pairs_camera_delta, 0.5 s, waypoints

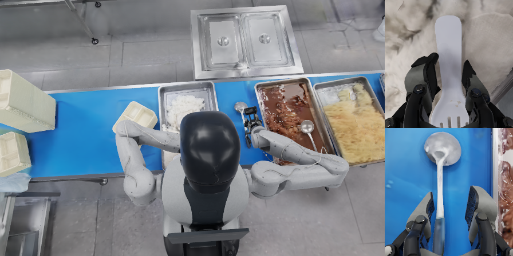R 358 -58 1250, -1 -49 87, 98 -20 -10, 45. L 48 142 1252, 23 17 96, 45 85 -26, 30. Camera 1302, -1 -30 -95

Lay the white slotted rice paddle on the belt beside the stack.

R: position x=+2 y=-1 z=-2 rotation rx=-0.2 ry=+0.1 rz=+0.1 grip=+2 | L: position x=-2 y=-3 z=-10 rotation rx=-0.7 ry=+0.3 rz=+0.1 grip=-30
